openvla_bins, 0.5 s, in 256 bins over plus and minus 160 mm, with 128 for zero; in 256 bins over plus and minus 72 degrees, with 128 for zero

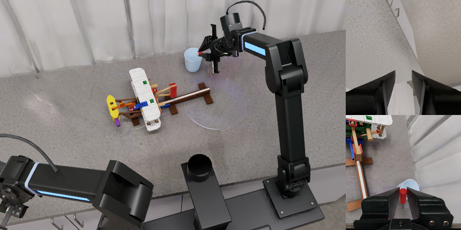R 101 -229 1257, -57 7 82, -3 -100 6, 14. L -400 226 896, -35 42 84, -25 82 -52, 26. Camera 1146, 0 -52 -85

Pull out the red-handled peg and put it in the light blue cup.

104 71 165 108 135 191 0 128 128 128 128 128 128 77
